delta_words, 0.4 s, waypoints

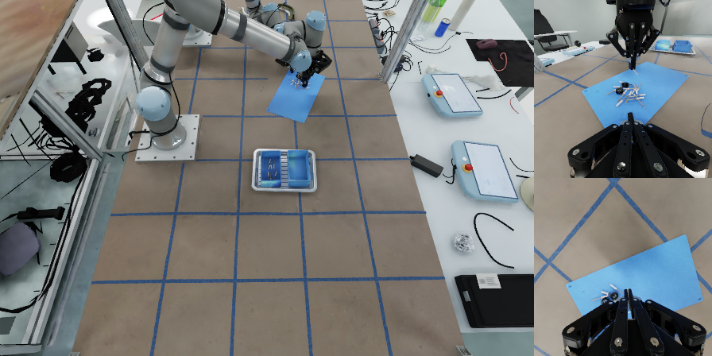R 180 934 1015, 0 100 0, -71 0 -71, 5. L 126 977 1155, 36 56 -75, -90 0 -43, 0. Camera 993, 0 88 48, 100 0 0

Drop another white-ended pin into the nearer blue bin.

R left 1 up 11 near 160 cw 14 close 5 L right 0
